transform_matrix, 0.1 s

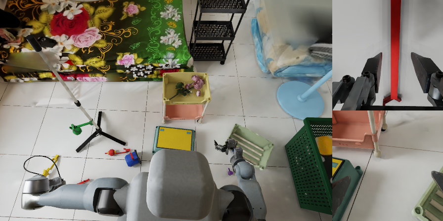R 429 -329 241, 79 21 -57, 26 -97 0, 101. L 65 721 34, -1 1 -100, -90 -44 0, 39. Camera -48 40 1535, 45 1 -89, 6 -100 2
right matrix: 0.551 0.257 0.794 0.429 0.146 -0.966 0.211 -0.329 0.822 -0.001 -0.570 0.241; gripper: 0.101
left matrix: 0.444 -0.896 -0.005 0.065 -0.896 -0.444 0.011 0.721 -0.012 0.000 -1.000 0.034; gripper: 0.039

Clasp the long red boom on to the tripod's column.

left matrix: 0.445 -0.896 -0.005 0.066 -0.896 -0.445 0.011 0.722 -0.012 0.000 -1.000 0.025; gripper: 0.038
